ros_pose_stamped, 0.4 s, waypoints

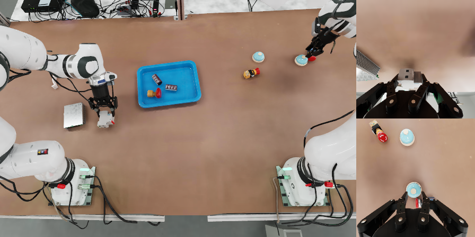R 625 -677 72, 5 20 -98, 97 -25 0, 46. L 288 394 52, -60 -1 -80, 1 -100 1, 68. Camera -144 -28 1029, 38 5 -92, 0 -100 -6
right_pose: {position: {x: 0.6254, y: -0.6767, z: 0.0719}, orientation: {x: -0.786, y: -0.610, z: -0.079, w: 0.064}}
right_gripper: {position: 0.0456}
left_pose: {position: {x: 0.2884, y: 0.3936, z: 0.0516}, orientation: {x: 0.948, y: 0.002, z: -0.317, w: 0.004}}
left_gripper: {position: 0.0683}

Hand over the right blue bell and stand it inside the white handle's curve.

right_pose: {position: {x: 0.6229, y: -0.6712, z: 0.0528}, orientation: {x: -0.785, y: -0.611, z: -0.080, w: 0.065}}
left_pose: {position: {x: 0.2908, y: 0.3923, z: 0.0333}, orientation: {x: 0.948, y: 0.008, z: -0.318, w: 0.002}}
left_gripper: {position: 0.0279}
